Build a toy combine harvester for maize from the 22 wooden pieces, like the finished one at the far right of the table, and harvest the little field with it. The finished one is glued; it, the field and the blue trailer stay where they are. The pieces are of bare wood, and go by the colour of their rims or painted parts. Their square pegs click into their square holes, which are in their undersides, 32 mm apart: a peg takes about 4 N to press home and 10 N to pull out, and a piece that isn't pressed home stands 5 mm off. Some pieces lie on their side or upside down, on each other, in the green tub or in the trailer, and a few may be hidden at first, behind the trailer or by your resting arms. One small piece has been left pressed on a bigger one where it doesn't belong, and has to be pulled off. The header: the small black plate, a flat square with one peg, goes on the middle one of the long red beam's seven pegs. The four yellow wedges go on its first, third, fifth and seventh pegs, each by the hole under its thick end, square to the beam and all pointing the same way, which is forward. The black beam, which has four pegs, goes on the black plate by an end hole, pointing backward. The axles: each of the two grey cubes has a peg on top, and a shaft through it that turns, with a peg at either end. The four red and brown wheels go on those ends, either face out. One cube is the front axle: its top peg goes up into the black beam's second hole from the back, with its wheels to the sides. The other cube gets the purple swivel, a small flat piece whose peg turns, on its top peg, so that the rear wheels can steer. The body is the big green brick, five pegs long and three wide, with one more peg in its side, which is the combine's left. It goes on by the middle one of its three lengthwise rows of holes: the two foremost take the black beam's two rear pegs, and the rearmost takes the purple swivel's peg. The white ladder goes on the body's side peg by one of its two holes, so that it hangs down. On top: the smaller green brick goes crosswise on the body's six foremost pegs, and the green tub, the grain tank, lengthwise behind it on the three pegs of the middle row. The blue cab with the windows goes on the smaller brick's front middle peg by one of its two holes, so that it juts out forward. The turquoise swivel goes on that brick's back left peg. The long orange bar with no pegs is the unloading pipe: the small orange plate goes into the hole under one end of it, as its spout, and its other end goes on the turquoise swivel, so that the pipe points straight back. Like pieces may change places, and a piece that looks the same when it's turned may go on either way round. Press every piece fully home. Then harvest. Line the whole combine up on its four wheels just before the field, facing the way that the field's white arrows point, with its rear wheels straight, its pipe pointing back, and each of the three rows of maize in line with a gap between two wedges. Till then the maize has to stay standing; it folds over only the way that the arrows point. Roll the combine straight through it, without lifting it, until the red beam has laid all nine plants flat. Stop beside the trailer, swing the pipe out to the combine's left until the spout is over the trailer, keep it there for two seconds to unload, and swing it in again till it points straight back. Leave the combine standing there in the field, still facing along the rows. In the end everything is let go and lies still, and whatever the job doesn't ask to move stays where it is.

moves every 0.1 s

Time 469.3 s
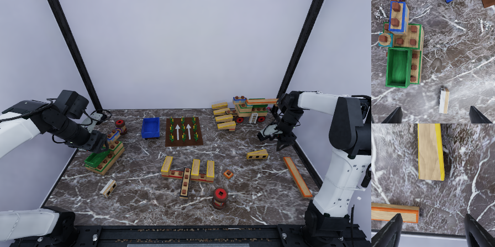C540 R598645383488599498491500600063 L416616357511591539596500473072

R492505499497496526500
R487513501498496520500
R486513502498497514500
R488511501498498510500
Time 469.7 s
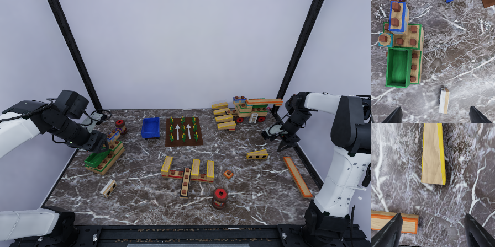C540 R598646382472596497489499599063 L416616357511591539596500473072

R491509501499499507500
R492509501499499505500
R493509501498499505500
R494509500498500504500
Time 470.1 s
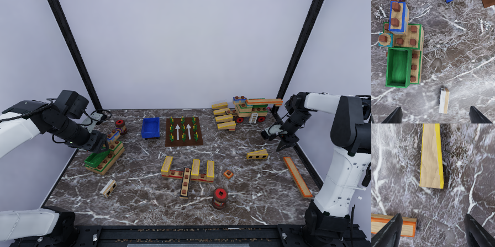C540 R597646383470595498488498599063 L416616357511591539596500473072

R495509499498500504500
R496506500
R498503500
hold
